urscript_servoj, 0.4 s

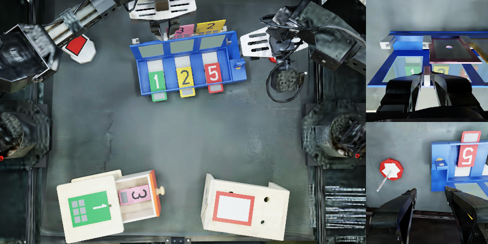R joints -38 -5 18 0 76 -136, 204 -209 170, 0 -1 -100, -14 99 -1, 41. L joints 36 39 -41 -12 96 -64, 253 31 137, -23 -3 -97, 15 -99 0, 10. Camera -1 1 853, 5 -2 -100, 0 -100 2
servoj([-0.6699, -0.0848, 0.3088, 0.0038, 1.3352, -2.3666]) # right
rq_move(92) # right
servoj([0.6285, 0.6823, -0.7125, -0.2034, 1.6825, -1.1231]) # left
rq_move(215) # left

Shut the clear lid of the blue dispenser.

servoj([0.5140, 0.5470, -0.5149, -0.0240, 1.5143, -1.2138]) # left
rq_move(231) # left
